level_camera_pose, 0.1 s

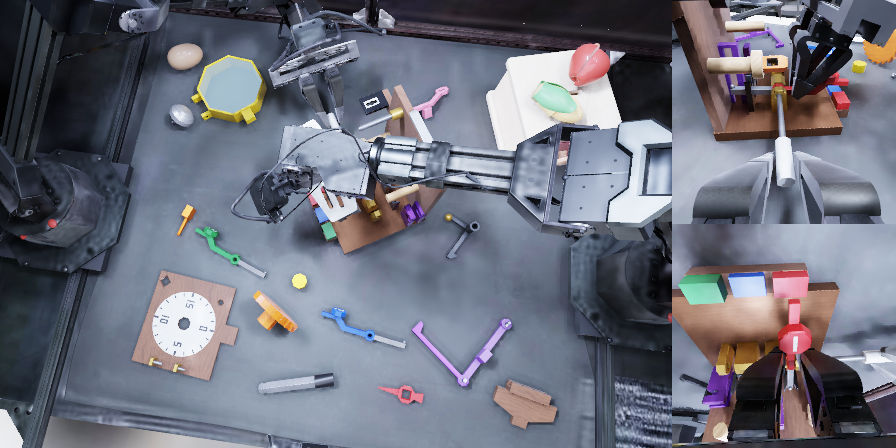R 5 676 233, 25 96 16, -40 -5 91, 7. L -15 673 342, 32 37 -87, -94 1 -34, 12. Camera 718, -1 97 23, 100 1 0
R501669308525596516460495591007 L496668336532537413406501466012

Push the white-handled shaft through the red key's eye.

R501668308518598512460496592000 L496668336532537413406501466009
